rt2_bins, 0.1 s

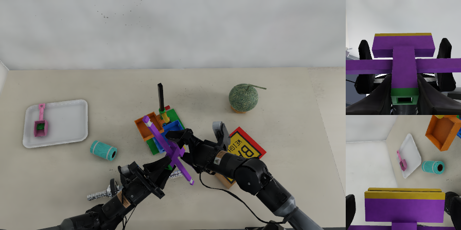R 240 -30 335, 47 73 -49, -30 -39 -87, 101. L 189 1 336, 61 -78 14, 30 39 87, 24. Camera -2 -7 1046, 43 -1 -90, -2 -100 0

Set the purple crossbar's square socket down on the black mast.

0 128 128 128 128 128 128 6 128 128 128 128 128 128 255
